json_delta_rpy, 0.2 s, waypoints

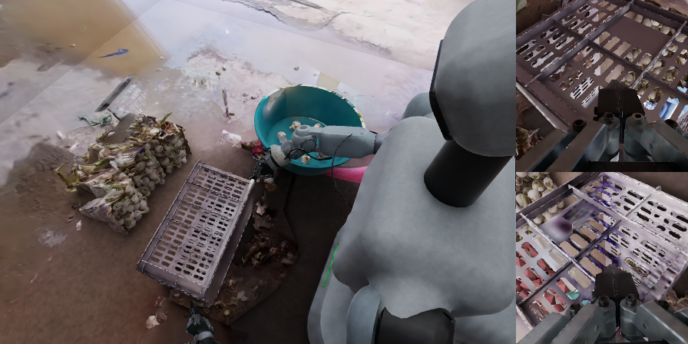R 446 -164 180, 52 67 -53, -67 -7 -74, 0. L 400 305 182, 73 -47 -50, 59 6 80, 0. Camera 168 295 1145, 23 -47 -85, -90 -44 0

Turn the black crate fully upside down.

{"right": {"position": {"x": -6.2, "y": -1.5, "z": -7.2}, "rotation": {"roll": -0.4, "pitch": -0.4, "yaw": 0.2}}, "left": {"position": {"x": -8.4, "y": -2.6, "z": -9.5}, "rotation": {"roll": 0.2, "pitch": -0.3, "yaw": -0.5}}}
